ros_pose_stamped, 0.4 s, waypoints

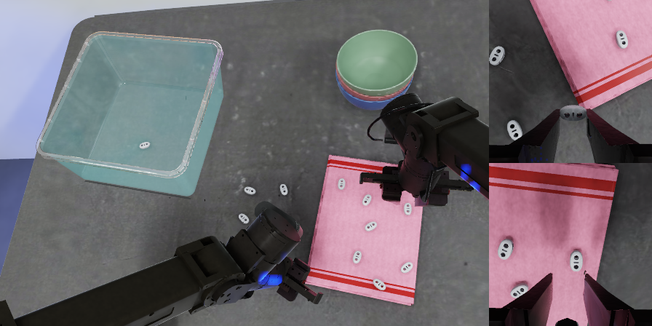R 347 -146 50, 0 4 -100, -9 -100 -4, 25. L 223 49 63, 30 -35 -89, -57 -81 13, 21. Camera 2 -7 844, 47 17 -87, 7 -99 -15
right_pose: {position: {x: 0.3466, y: -0.1462, z: 0.0497}, orientation: {x: -0.999, y: 0.045, z: 0.003, w: 0.018}}
right_gripper: {position: 0.0252}
left_pose: {position: {x: 0.2231, y: 0.0487, z: 0.0629}, orientation: {x: 0.931, y: -0.280, z: 0.197, w: 0.126}}
left_gripper: {position: 0.0209}

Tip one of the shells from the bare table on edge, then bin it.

right_pose: {position: {x: 0.3452, y: -0.1543, z: 0.0477}, orientation: {x: -0.999, y: 0.044, z: 0.005, w: -0.002}}
right_gripper: {position: 0.0265}
left_pose: {position: {x: 0.2664, y: 0.0015, z: 0.1129}, orientation: {x: 0.810, y: -0.241, z: 0.455, w: 0.282}}
left_gripper: {position: 0.0078}
